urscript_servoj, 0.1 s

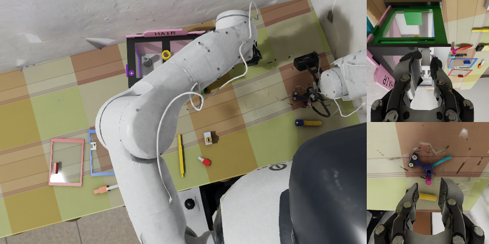R joints 39 -83 -94 -117 78 1 3, 283 -277 63, 0 0 -100, 9 -100 0, 33. L joints -32 -87 37 -80 -9 -36 -64, 429 59 227, 4 19 -98, -98 19 0, 13. Camera 209 171 1185, 8 -1 -100, -25 -97 -1
servoj([0.6770, -1.4509, -1.6453, -2.0452, 1.3597, 0.0203, 0.0521]) # right
rq_move(184) # right
servoj([-0.5523, -1.5130, 0.6529, -1.4008, -0.1638, -0.6197, -1.1141]) # left
rq_move(226) # left

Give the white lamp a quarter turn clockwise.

rq_move(183) # right
rq_move(192) # left
